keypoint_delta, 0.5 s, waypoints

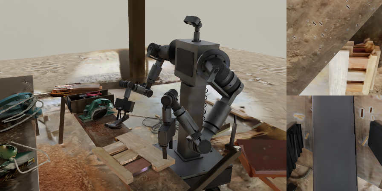R -191 904 1901, -26 86 -43, -85 0 53, 50. L 134 758 1186, 5 100 -1, 39 -1 92, 96. Camera 935, 0 34 94, 100 0 0

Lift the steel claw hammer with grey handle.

R501506499503501500495500504
